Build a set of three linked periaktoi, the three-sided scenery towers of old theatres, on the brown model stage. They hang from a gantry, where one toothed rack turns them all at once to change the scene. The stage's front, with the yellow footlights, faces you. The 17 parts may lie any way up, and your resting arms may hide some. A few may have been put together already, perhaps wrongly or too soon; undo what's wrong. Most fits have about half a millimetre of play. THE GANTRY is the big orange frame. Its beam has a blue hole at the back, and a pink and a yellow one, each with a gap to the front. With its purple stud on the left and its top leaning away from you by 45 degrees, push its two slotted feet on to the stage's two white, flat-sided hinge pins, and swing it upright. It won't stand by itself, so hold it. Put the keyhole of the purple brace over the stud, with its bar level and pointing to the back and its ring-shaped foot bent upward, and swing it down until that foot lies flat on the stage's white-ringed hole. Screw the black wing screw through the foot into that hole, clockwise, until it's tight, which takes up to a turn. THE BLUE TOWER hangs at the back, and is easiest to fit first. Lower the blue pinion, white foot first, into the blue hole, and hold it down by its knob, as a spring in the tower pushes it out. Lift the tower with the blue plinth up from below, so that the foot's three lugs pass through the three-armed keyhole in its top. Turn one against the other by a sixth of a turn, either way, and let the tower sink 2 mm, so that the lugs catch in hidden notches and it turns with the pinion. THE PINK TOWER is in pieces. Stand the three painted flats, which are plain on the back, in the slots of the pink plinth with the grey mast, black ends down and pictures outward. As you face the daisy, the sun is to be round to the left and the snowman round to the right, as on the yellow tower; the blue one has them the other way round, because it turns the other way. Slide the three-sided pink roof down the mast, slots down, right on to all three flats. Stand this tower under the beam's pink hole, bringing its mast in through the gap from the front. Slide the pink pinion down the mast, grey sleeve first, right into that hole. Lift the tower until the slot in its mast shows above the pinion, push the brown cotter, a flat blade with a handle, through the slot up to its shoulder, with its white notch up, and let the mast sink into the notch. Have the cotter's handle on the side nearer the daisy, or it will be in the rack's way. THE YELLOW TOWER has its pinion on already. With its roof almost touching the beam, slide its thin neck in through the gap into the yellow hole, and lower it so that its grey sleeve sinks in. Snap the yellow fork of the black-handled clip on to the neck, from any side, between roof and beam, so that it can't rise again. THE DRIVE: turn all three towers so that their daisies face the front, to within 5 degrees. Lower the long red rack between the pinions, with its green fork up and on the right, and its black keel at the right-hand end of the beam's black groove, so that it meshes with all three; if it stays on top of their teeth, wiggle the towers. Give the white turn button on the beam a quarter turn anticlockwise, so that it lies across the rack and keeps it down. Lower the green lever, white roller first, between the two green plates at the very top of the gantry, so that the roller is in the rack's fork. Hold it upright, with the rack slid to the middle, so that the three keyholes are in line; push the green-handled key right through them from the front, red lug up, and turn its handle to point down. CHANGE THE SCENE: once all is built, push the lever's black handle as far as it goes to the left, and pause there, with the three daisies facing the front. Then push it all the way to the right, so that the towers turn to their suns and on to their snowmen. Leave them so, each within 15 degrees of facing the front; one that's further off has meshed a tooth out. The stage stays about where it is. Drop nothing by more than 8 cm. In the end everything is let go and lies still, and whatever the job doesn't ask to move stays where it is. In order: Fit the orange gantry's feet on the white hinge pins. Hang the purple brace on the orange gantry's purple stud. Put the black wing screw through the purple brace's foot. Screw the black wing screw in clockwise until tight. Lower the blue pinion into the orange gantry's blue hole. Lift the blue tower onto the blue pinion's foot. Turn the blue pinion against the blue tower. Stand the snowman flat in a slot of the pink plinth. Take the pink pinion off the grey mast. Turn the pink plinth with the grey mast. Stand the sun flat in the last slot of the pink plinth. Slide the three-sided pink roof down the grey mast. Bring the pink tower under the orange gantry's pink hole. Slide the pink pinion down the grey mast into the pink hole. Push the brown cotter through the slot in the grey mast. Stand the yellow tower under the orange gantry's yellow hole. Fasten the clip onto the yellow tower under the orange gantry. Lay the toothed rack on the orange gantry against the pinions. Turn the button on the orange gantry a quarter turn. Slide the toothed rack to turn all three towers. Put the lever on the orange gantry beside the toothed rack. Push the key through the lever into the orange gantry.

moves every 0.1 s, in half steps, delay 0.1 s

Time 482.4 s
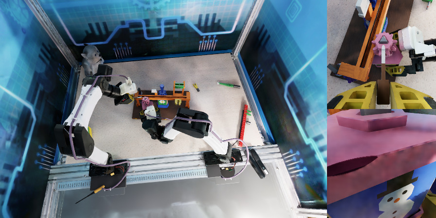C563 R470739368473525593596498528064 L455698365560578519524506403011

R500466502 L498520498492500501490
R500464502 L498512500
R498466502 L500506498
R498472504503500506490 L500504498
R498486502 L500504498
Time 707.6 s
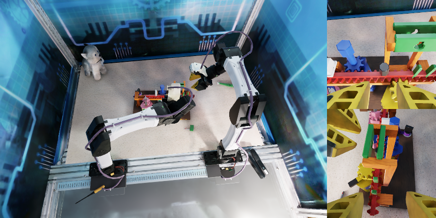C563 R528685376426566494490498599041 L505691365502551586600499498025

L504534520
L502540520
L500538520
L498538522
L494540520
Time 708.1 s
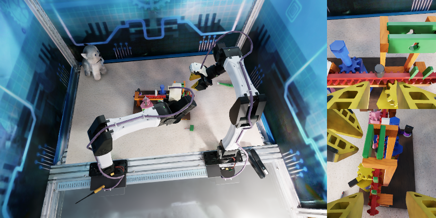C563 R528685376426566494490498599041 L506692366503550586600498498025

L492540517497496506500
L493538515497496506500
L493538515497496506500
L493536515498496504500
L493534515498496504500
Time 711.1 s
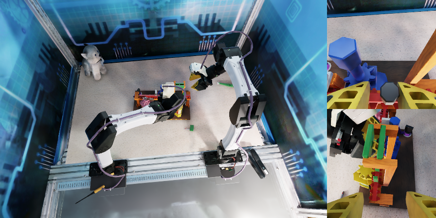C563 R528685376426566494490498599041 L498703376499550587600500501025

L481482492
L487482493
L491482493
L493482493
L493482493
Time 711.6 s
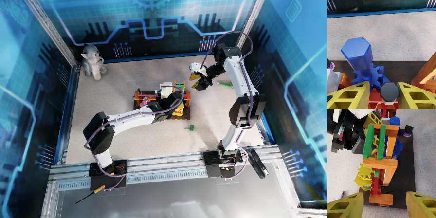C563 R528685376426566494490498599041 L496703376499550587600501501025

L495482494
L496484496
L498490496
hold
hold
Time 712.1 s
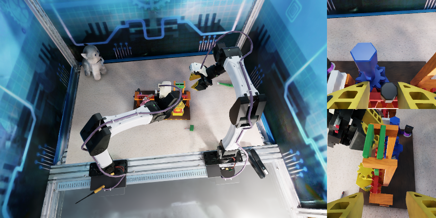C563 R528685376426566494490498599041 L495701375500550586600499500025

hold
hold
L497498488500498504508
L496494478498496504508
L498492480500496502505
L504480480
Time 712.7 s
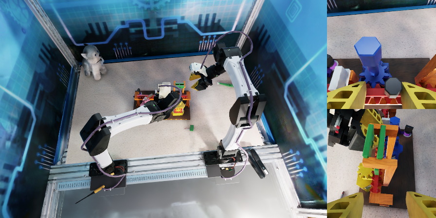C563 R528685376426566494490498599041 L493702374499552585600502500033

L512472477506498497500
L516466475506498495500
L520458476509500491500
L517460485509498491500
L515464493509496491500
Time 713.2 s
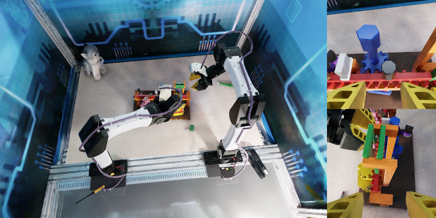C563 R528685376426566494490498599041 L494701370499554584600504499033

L514470499509496491500
L514474499509496493500
L514474499509496493500
L514476499509496493500
L512480501507498493500
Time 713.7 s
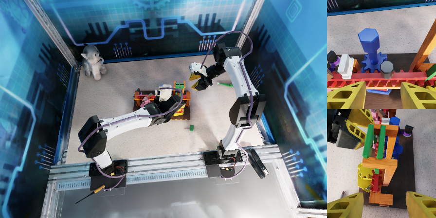C563 R528685376426566494490498599041 L494699369499552585600503500033

L506490503504498496500
L504496502
L506496503
L506498503
L504500500
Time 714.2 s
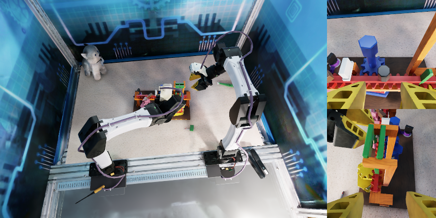C563 R528685376426566494490498599041 L495697369499550586600501501033

L504504500
L504504500
L504504500
L502504502
L502504502
L502504500
L502504500
L500504500
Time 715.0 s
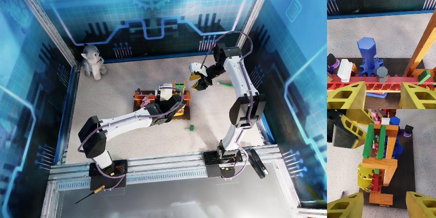C563 R528685376426566494490498599041 L495696369499550587600500501033

R508506505491512493500 L490508481496498506500
R517510511481524488500 L479510462491496511500
R524518520471534482500 L489508441479508516500
R528524528468538479500 L498502428468520519500
R529528535468540477500 L502466450463528509500
R531528535468542477500 L501442470458532498500
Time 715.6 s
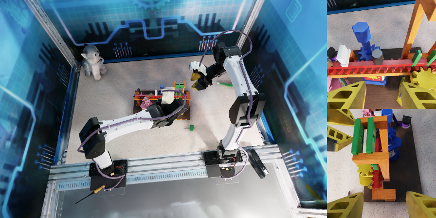C563 R529688378429570495502510599041 L498697362501556583600504496033

R530522529475534482500 L493444483464528497500
R533520531477536482500 L480440496464530493500
R535522535475538482500 L476446504462536493500
R531518533479534484500 L478460500468534495500
R533520533479534482500 L478450500473538490500
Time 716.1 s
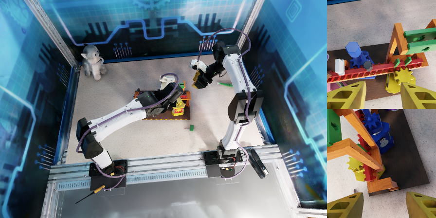C563 R533692382435576496522525594041 L499684365518568571598494482033

R533522531479536482500 L480446494473544488500
R534518529481534482500 L480444494477540486500
R536520529481534482500 L476430496483540483500
R537520533481536482500 L479434486485544483500
R535520531481536484500 L477436484487542483500
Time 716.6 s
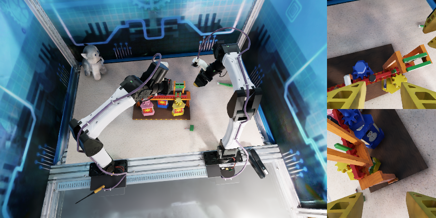C563 R536695385440580497540533586041 L495672370535571561593482468033

R537522531481536484500 L473428486494538481500
R537522531481536482500 L471428484498536482500
R537520531483536483500 L469426485500536480500
R539522531481538482500 L463424491506528482500
R542522530482540480500 L458424492508524483500
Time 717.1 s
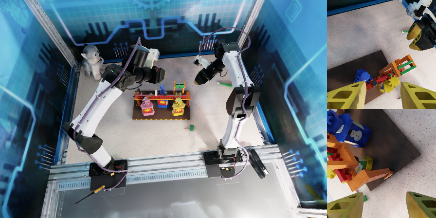C563 R540698389445584498557539573041 L489657374551565556585472455033

R540520529483538483500 L465438489507520487500
R544524530482542480500 L471446486507518489500
R547526534480546480500 L477454482505518490500
R551530536478552478500 L486468479503518492500
R553532537478554476500 L494480479501516494500
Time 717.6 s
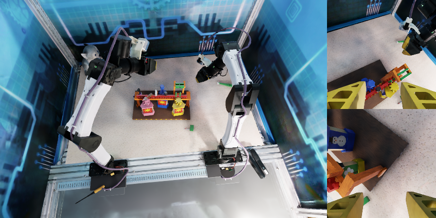C563 R544702393452588499574541554041 L482645377558557558581469450033

R555530535478554476500 L500496478496514496500
R555530535480556476500 L502498478496512498500
R557530533480556476500 L500498480496510498500
R560530531480558476500 L500498482496510498500
R559530533482558474500 L497496484498508498500
